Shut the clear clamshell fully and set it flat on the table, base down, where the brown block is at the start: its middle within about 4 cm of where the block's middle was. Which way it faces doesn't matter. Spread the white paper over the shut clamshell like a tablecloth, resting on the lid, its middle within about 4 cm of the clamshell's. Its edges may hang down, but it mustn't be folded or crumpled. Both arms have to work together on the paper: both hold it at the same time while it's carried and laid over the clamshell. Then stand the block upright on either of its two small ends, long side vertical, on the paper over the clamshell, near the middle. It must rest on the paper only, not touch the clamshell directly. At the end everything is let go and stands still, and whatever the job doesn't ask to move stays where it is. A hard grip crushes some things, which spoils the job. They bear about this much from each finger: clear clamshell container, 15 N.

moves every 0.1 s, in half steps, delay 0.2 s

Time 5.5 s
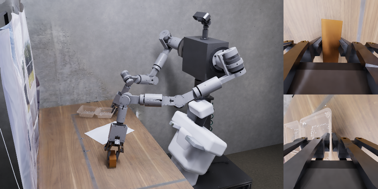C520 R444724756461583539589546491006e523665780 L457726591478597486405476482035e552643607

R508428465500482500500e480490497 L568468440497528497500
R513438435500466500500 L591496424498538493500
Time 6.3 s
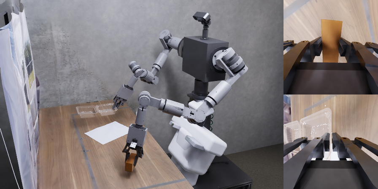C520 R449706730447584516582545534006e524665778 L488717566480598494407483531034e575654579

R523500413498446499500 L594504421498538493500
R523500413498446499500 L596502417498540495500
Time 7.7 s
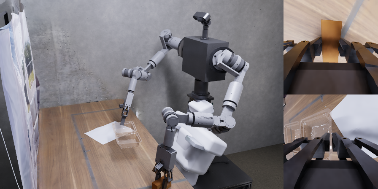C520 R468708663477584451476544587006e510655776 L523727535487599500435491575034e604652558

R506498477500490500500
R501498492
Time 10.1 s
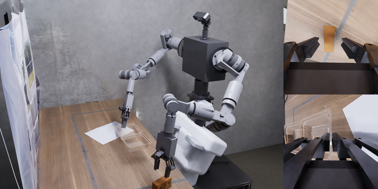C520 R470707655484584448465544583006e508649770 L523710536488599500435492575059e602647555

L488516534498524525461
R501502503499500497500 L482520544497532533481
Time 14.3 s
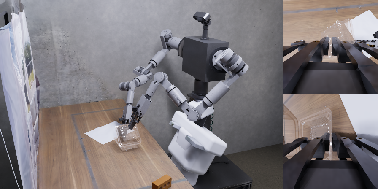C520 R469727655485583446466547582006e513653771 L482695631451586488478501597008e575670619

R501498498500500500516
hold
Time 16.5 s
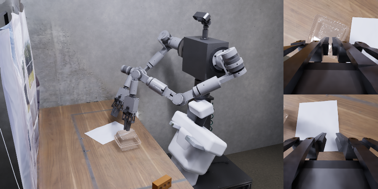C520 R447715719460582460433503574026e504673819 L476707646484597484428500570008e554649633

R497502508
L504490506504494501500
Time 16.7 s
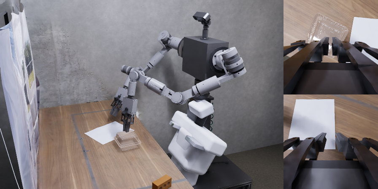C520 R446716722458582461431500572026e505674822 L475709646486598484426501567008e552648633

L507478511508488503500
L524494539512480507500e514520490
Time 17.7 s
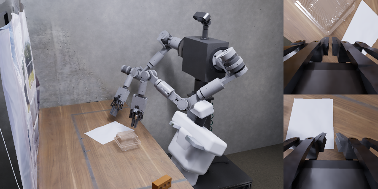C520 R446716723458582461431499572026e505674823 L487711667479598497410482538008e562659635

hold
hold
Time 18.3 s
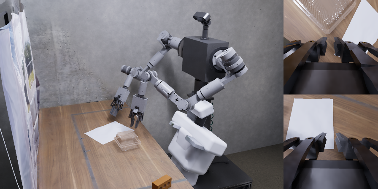C520 R446716723458582461431499572026e505674823 L487714668479598498410481538028e563660634

L492572480500500500525e503504456
L484546456500500500514
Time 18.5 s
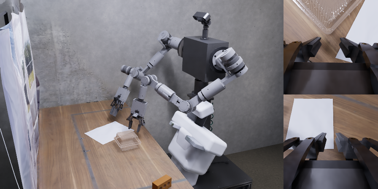C520 R446716723458582461431499572026e505674823 L487722668478598498410481538055e565662633

L479522446
L479504446
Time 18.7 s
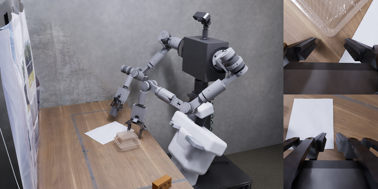C520 R446716723458582461431499572026e505674823 L486729665479598498410481539073e565662629

L477500441
L476500438e485482452
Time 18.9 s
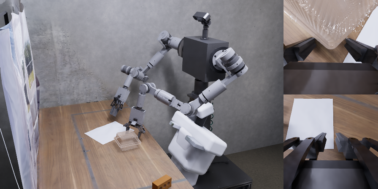C520 R446716723458582461431499572026e505674823 L484731659479598497410481538074e565662625

L476498438e485480452
L473498433
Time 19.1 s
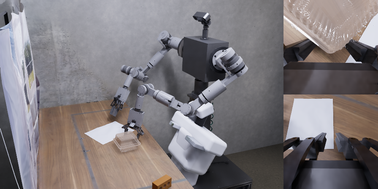C520 R446716723458582461431499572026e505674823 L481731653479598497410481538074e564661621

L472500430
L472500430
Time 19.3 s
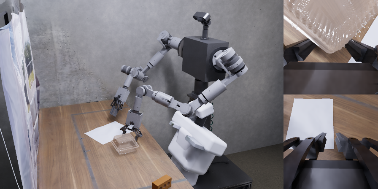C520 R446716723458582461431499572026e505674823 L479731646479598497410481539074e563659616

L474498431
L474498431
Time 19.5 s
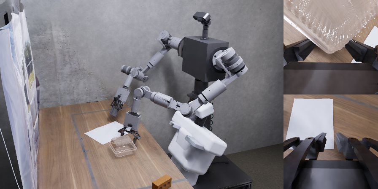C520 R446716723458582461431499572026e505674823 L476731639479598497410481539074e562658613

L473500433
L471500432
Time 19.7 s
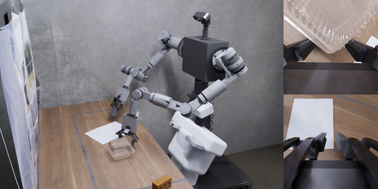C520 R446716723458582461431499572026e505674823 L473731632479598497410482539074e561656609

L471498432
L473498433
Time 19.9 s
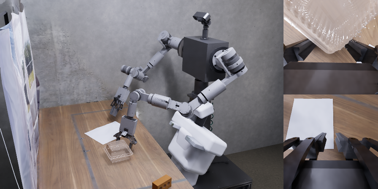C520 R446716723458582461431499572026e505674823 L470731624479598497410482539074e560654607

L476498443
L482498455
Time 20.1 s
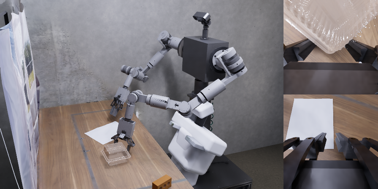C520 R446716723458582461431499572026e505674823 L467731617479598497410482539074e559651604

L496496492
L509496527
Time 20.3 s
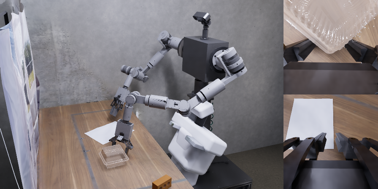C520 R446716723458582461431499572026e505674823 L465731611479598497410482539074e558649603

L517486547
L525476556
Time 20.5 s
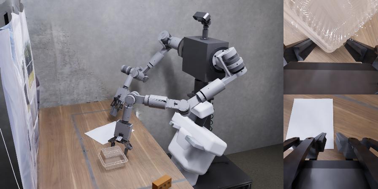C520 R446716723458582461431499572026e505674823 L465730610479598497409481538074e557649602

L519472543
L511476527
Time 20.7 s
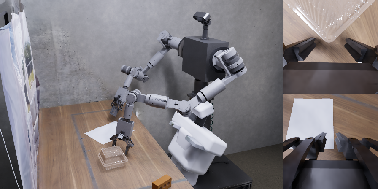C520 R446716723458582461431499572026e505674823 L467728616479598497409481537074e558650603

L506486513
L501496503
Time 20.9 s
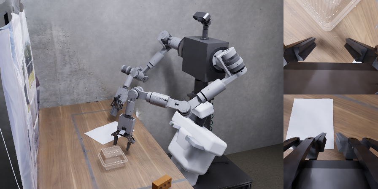C520 R446716723458582461431499572026e505674823 L468725621479598498409481538074e559651604

hold
hold
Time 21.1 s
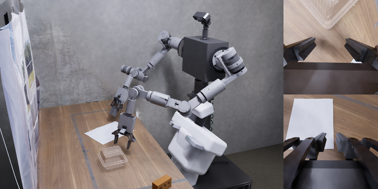C520 R446716723458582461431499572026e505674823 L469724621479598498409481538074e559651604

L504484512500500500460
L507466522500502500460
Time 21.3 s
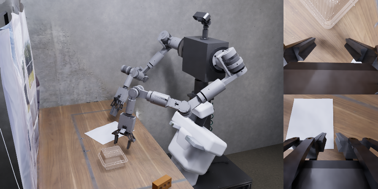C520 R446716723458582461431499572026e505674823 L469724621479598498409481538074e559651604

L496466558492512504463
L484472592487522508483
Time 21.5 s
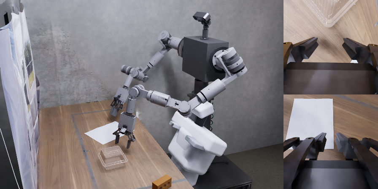C520 R446716723458582461431499572026e505674823 L470722623479598497409482538055e558651605

L475482616486530510500
L469490621483532511500
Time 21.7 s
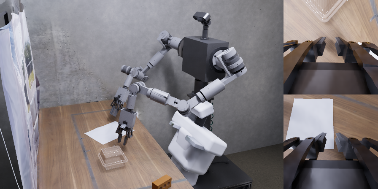C520 R446716723458582461431499572026e505674823 L469719630477597495412482544025e557650608

L469492614483530511500
L472492609483528511500
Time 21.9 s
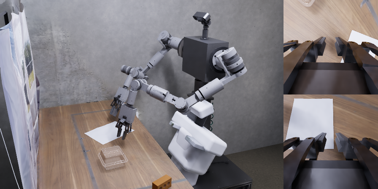C520 R446716723458582461431499572026e505674823 L466717642473596492418481554026e555650616

L480494580488522509500
L485496554492514505500
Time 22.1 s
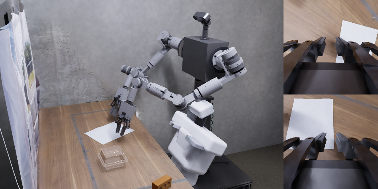C520 R446716723458582461431499572026e505674823 L463717654468594490426482564026e553648624

L494498523495506502500
L497498508e495492496
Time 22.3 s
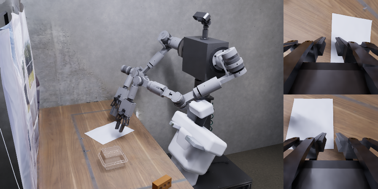C520 R446716723458582461431499572026e505674823 L461716662465593488431482570026e552647629

Le495494490
hold
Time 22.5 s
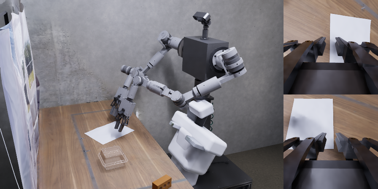C520 R446716723458582461431499572026e505674823 L461716664464592487432483571026e552646631

hold
hold
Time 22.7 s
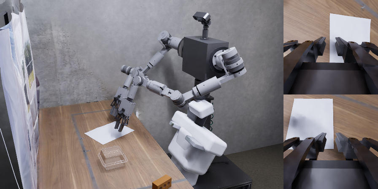C520 R446716723458582461431499572026e505674823 L460716664464592487432483572026e551646630

R496514501 L496514501
R489528500 L489526500500498500500
R487544500 L485540501
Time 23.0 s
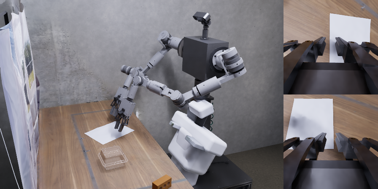C520 R445716723458582461431500572026e505674823 L460716664463592487432483572026e551646631

R484552498500498500500 L483550505502498501500
R489544500 L490542503
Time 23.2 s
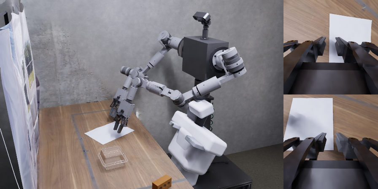C520 R444719723458582460431500572026e506674824 L458719663463592487432483571026e551645632

R496534501 L495534502e495490507
R500528500 L497528501e493488502
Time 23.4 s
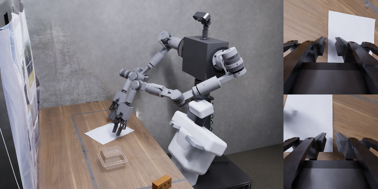C520 R443724722458582460430500572026e506675824 L457724664463592487431482570026e552645634

R500524500 L499522504
R502514501 L499512497
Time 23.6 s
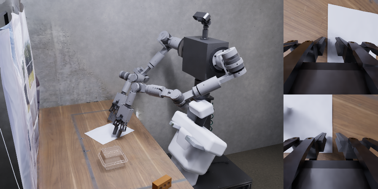C520 R442727722458582460430500572026e507675825 L457728665463592488432482571026e552645634

hold
hold
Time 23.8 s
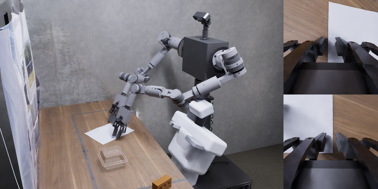C520 R442730722459582460430500572026e508676825 L456730664463592487431482571026e551645634

hold
hold
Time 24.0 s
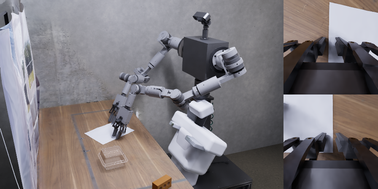C520 R443730723459582460430500572026e508676825 L456730664463592487431482571026e551645634

R500500500500500500474 L500500500500498500475
R500500500500500500474 L500500500500498500475
R500500500500500500484 L500500500498500499485
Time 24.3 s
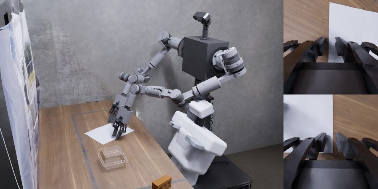C520 R443730723459582460430500572021e508676825 L456730664463592487431482570021e551645634

R500500500500500500493 L500500500500500500493
R500500500500500500493 L499500502500500500493
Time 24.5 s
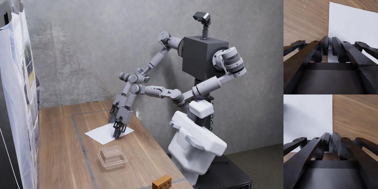C520 R443730723459582460430500572007e508676825 L456730664463592487431482570008e551645634

R500500500500500500493 L500502500500500500493
hold
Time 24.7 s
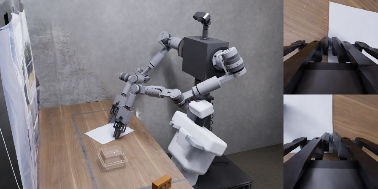C520 R443730723459582460430500572007e508676825 L456730664463592487431483570008e551645635

hold
hold
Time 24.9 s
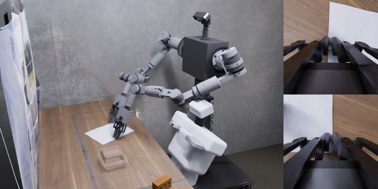C520 R443730723459582460430500572008e508676825 L456730664463592487431483570008e551645635

hold
R501490492 L502488494
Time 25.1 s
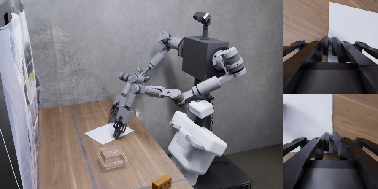C520 R443730723459582460430500572008e508676825 L456730664463592487431483570008e551645635

R501478485 L503478486
R507442475495502496492 L501444473500502500493
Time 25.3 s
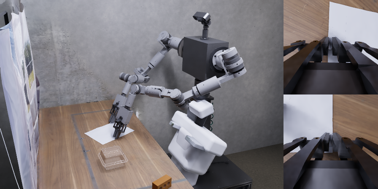C520 R443730723459582460430500572008e508676825 L456730664463592487431482570008e551645634

R512412468490504492492 L502414465500504500493
R515398459486508486492 L497400454500508500493
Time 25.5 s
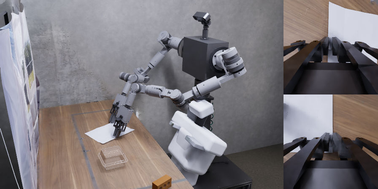C520 R443727721459582460431500572008e507675823 L457726663464592488431482571008e551645631

R518398456481510482492 L497400450500510500493e482462432
R522406440478510484492e503486439 L498408434500510500493e488466426
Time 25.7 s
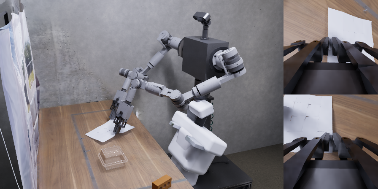C520 R445717718461582458432506573008e505673820 L457717659463592488433483572008e550643625

R524418428480510484492e511486429 L501418420500510500493
R531440407479510482492 L505442404500508500493
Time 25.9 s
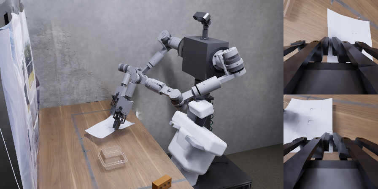C520 R447707712465581453436516575008e504671814 L457706653463592490436482575008e548639618

R530458398478510484492 L506460394500510500493
R533480391478510484492 L509480386500510500493
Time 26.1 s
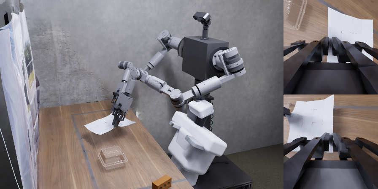C520 R450699703468579448440526576008e505670807 L457698644462592491439483577008e548637609

R533494391478510486492 L510496389500508500493
R534498389478510486492e550498437 L510502384500508500493
